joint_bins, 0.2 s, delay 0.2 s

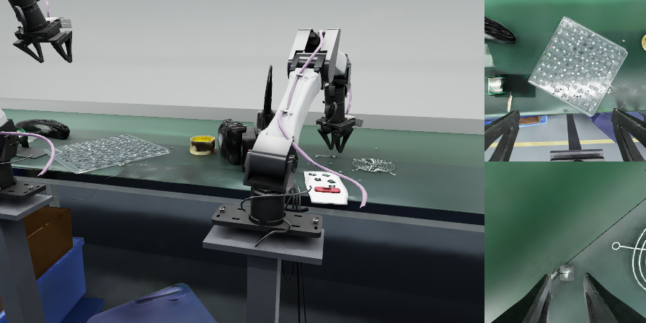R joints -12 144 127 -63 4 29, 511 -432 33, 14 -10 -98, -67 -75 -2, 31. L joints 12 75 91 -80 7 11, 275 349 300, 46 -2 -89, -1 -100 2, 90. Camera -577 -409 337, 92 23 -32, 25 -97 0

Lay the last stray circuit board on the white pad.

128 131 129 127 127 127 89 128 128 128 128 128 128 255
